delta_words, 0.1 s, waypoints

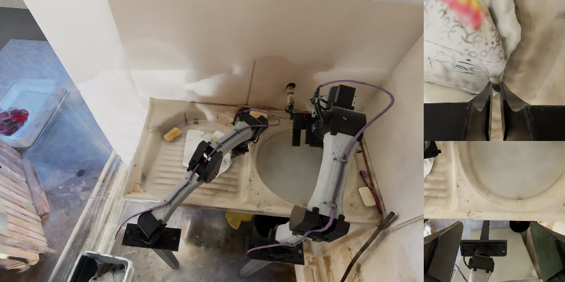R 328 673 430, 6 87 49, 100 -1 -9, 87. L 116 997 576, -30 92 25, 95 28 11, 9. Camera 998, 2 84 55, 100 -2 0

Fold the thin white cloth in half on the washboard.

R right 0 L left 2 up 2 away 3 cw 1 close 9
